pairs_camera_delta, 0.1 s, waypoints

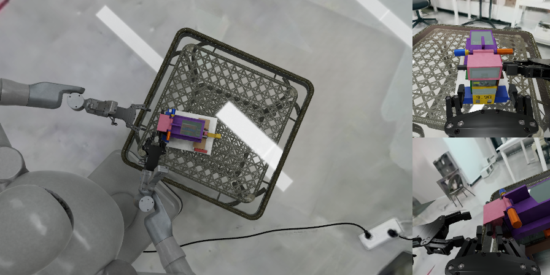R -187 -6 1365, 20 -98 10, 86 22 46, 21. L -235 -69 1369, 95 24 22, -22 97 -10, 69. Camera 1491, 0 -10 -99

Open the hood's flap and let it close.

R: position x=+3 y=-6 z=-2 rotation rx=+0.2 ry=+0.0 rz=+0.1 grip=-5 | L: position x=+0 y=+0 z=+0 rotation rx=-0.1 ry=-0.3 rz=+0.1 grip=+1
